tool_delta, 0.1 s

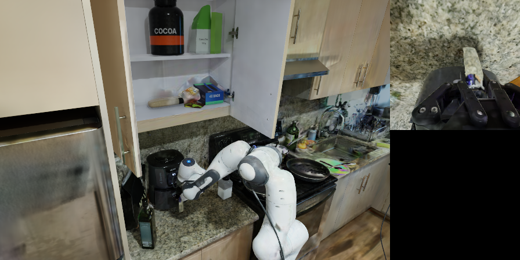R -94 916 1104, -17 94 28, -84 1 -54, 32. Camera 1047, 0 38 92, 100 0 0

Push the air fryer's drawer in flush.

R481507507497500497468
